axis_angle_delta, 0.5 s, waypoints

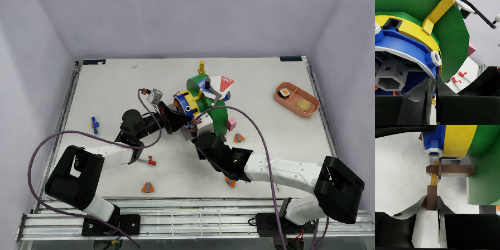R 258 -7 134, 79 37 -49, 44 -90 2, 14. L 323 34 200, 47 -88 6, -77 -37 52, 5. Camera -165 18 971, 51 2 -86, -1 -100 -2

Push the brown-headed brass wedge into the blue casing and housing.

right position: 0.6 0.3 -0.1; rotation: 0.72 -0.62 -0.32 1.4; gripper: 0.0
left position: 0.0 0.0 0.0; rotation: 0.00 0.58 0.82 0.1; gripper: 0.0
